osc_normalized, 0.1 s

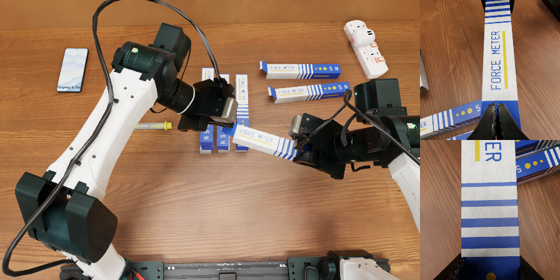R 248 -167 191, 17 49 -86, 94 -34 0, 32. L 306 -8 232, -20 -75 -63, -94 33 -10, 3. Camera 68 26 801, 34 0 -94, -3 -100 -1

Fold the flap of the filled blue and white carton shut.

[0.000, 0.000, 0.000, -0.005, 0.000, -0.001, 0.39, 0.014, 0.006, -0.026, -0.001, -0.012, -0.001, 0.97]
